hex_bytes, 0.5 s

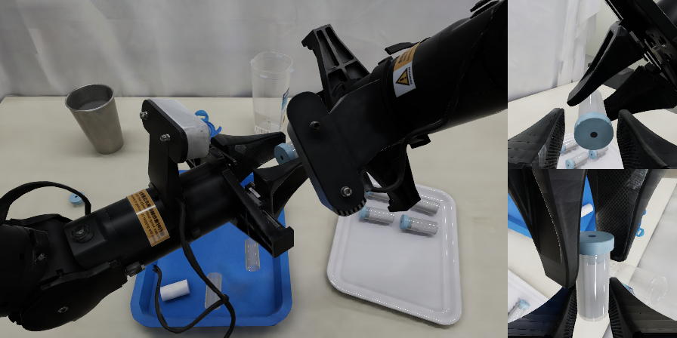R 65 236 261, -36 79 50, -46 -62 64, 22. L 34 239 241, 82 1 57, 57 -15 -81, 40. Camera 506, 0 73 68, 100 -1 0

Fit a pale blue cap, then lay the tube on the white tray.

7EB7D28258307FF83BFFF7EA7E86A78187E8812977
